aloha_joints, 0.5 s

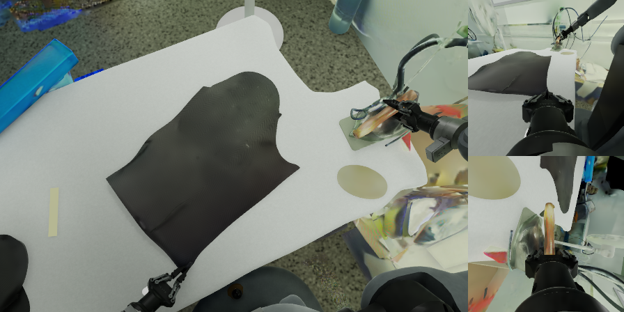R joints -122 18 57 76 -33 29 5, 400 -650 98, 79 13 -60, 57 20 80, 32. L joints 16 -22 94 -106 -39 -24 -4, 256 89 10, 30 -82 -49, -94 -35 0, 9. Camera 159 -12 1159, 28 -14 -95, -45 -89 0
[0.282, -0.389, 1.642, -1.846, -0.672, -0.422, -0.064, 0.09, -2.135, 0.318, 0.986, 1.321, -0.570, 0.508, 0.089, 0.32]

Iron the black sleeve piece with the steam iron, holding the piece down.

[0.280, -0.388, 1.643, -1.846, -0.674, -0.415, -0.061, 0.00, -2.124, 0.310, 0.984, 1.317, -0.567, 0.515, 0.111, 0.19]
